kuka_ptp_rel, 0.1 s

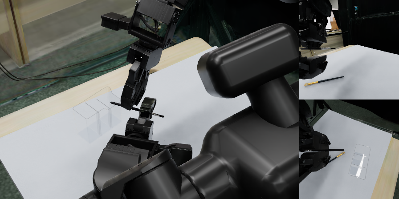R joints 63 -161 -60 -73 -161 62 -20, 449 14 160, -6 38 -92, 45 -82 -36, 6. L joints -40 61 -77 -148 -47 36 -26, 391 -7 154, 65 -67 -37, -24 28 -93, 38. Camera -332 479 1009, 61 -41 -68, -56 -83 0

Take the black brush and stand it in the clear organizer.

R: GRIP(0.0)
L: PTP_REL {A1 -0.18, A2 -0.56, A3 -0.01, A4 0.46, A5 -0.01, A6 0.00, A7 -0.23}
L: GRIP(37.9)
